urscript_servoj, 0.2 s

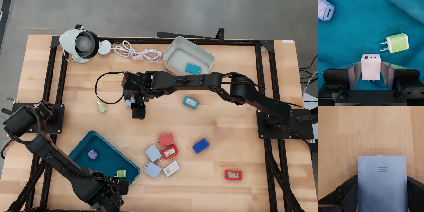R joints -7 141 113 -34 -4 -7, 78 116 24, 1 47 -88, 100 -2 0, 45. L joints -44 115 77 -51 0 52, -254 199 25, 0 -1 -100, -12 -99 1, 36. Camera -229 -3 999, 28 1 -96, 2 -100 -1
servoj([-0.1255, 2.4561, 1.9661, -0.5982, -0.0666, -0.1178]) # right
rq_move(113) # right
servoj([-0.7594, 2.0023, 1.3416, -0.8892, -0.0036, 0.9115]) # left
rq_move(141) # left

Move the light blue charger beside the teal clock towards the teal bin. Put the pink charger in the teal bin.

servoj([-0.1256, 2.4578, 1.9734, -0.6035, -0.0668, -0.1221]) # right
rq_move(255) # right
rq_move(255) # left
